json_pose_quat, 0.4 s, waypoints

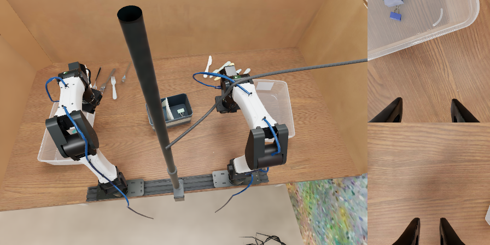R 268 -232 164, 16 0 -99, 0 -100 0, 19. L 344 350 161, 12 14 -98, 92 -38 6, 45. Camera -188 -23 965, 46 -2 -89, -9 -100 -2
{"right": {"position": [0.268, -0.232, 0.164], "rotation": [0.002, 0.997, 0.002, 0.078], "gripper": 0.019}, "left": {"position": [0.344, 0.350, 0.161], "rotation": [0.024, -0.827, -0.555, -0.087], "gripper": 0.045}}

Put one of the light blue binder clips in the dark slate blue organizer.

{"left": {"position": [0.341, 0.466, 0.141], "rotation": [0.067, -0.739, -0.667, -0.070]}}
